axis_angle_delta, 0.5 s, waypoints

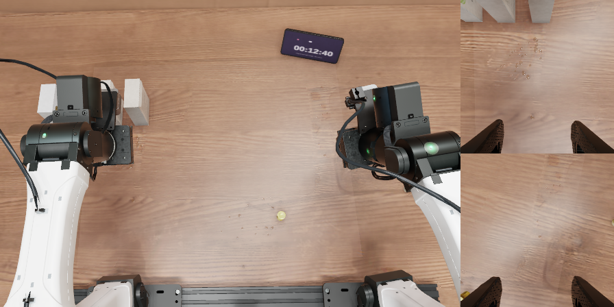R 294 -193 200, 43 11 -89, 23 -97 -1, 49. L 288 262 202, 34 1 -94, 3 -100 0, 49. Camera 31 36 905, 32 1 -95, -1 -100 -1

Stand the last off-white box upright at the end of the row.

right position: 0.0 0.0 0.0; gripper: 4.9
left position: -0.3 0.0 -0.1; gripper: 4.9
